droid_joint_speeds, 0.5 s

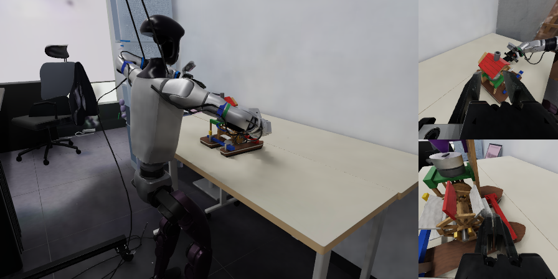R joints -56 -51 66 28 61 -9 42, 366 -65 71, 35 85 -39, 92 -39 -1, 0. L joints -58 121 -58 -31 -99 1 -29, 279 142 248, 63 -70 -35, -74 -67 0, 36. Camera -405 -848 424, 55 76 -33, 81 -59 0

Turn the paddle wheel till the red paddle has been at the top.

[0.04, 0.00, -0.01, 0.07, -0.01, -0.06, 0.05, 1.00, 0.00, 0.00, 0.00, 0.00, 0.00, 0.00, 0.00, 0.54]
